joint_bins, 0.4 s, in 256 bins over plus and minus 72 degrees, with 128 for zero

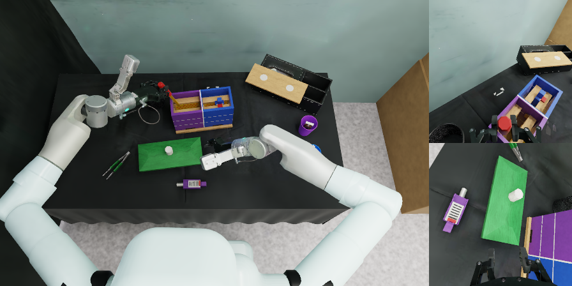R joints 76 50 -91 -105 18 13 39, 423 -24 152, 20 63 -75, 84 28 46, 37. L joints -71 49 75 -78 -80 26 -15, 623 140 250, 61 -63 -47, -63 -75 19, 19. Camera 46 -43 1177, 37 0 -93, 0 -100 -1

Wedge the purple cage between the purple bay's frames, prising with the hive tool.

104 128 129 136 157 125 119 138 128 128 128 128 128 128 128 0
